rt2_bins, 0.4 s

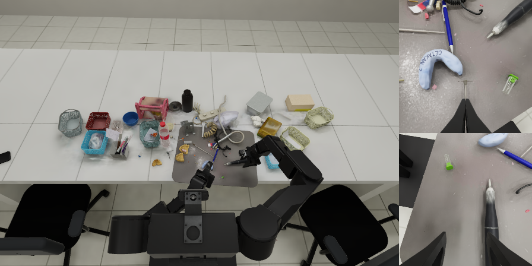R 440 -286 83, -9 50 -86, 99 17 0, 45. L 388 -89 44, 61 -38 -70, -53 -85 1, 1. Camera -140 4 1212, 57 -3 -82, -2 -100 3

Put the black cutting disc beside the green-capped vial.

0 128 128 128 128 128 128 138 125 127 120 128 129 127 255
